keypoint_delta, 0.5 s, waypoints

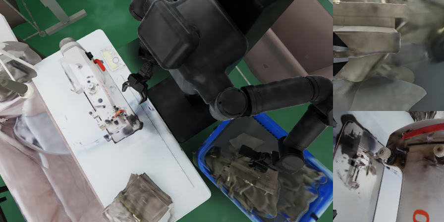R -196 971 238, -53 50 -68, -79 0 61, 106. L 457 1014 -102, 0 99 -15, 47 13 87, 9. Camera 1050, 0 98 18, 100 0 0

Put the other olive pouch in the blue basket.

R500500500504500497497500503 L537518577494498490503500506
